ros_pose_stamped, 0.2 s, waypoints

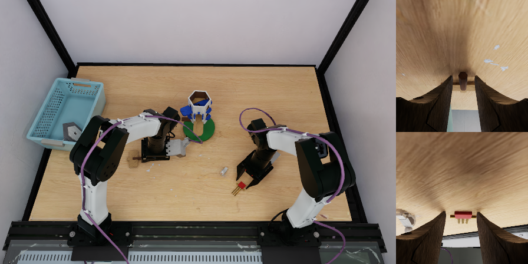R 189 -178 11, -17 17 -97, -71 -70 0, 42. L 283 191 14, -1 17 -99, -100 -9 0, 30. Camera -152 0 963, 50 -1 -87, 0 -100 1
right_pose: {position: {x: 0.1889, y: -0.1780, z: 0.0113}, orientation: {x: -0.916, y: 0.382, z: 0.111, w: 0.047}}
right_gripper: {position: 0.0419}
left_pose: {position: {x: 0.2826, y: 0.1906, z: 0.0143}, orientation: {x: -0.736, y: 0.672, z: 0.061, w: 0.057}}
left_gripper: {position: 0.0296}

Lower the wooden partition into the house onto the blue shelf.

right_pose: {position: {x: 0.1850, y: -0.1780, z: 0.0072}, orientation: {x: -0.918, y: 0.377, z: 0.114, w: 0.044}}
right_gripper: {position: 0.0408}
left_pose: {position: {x: 0.2837, y: 0.1927, z: 0.0133}, orientation: {x: -0.735, y: 0.672, z: 0.064, w: 0.060}}
left_gripper: {position: 0.0286}
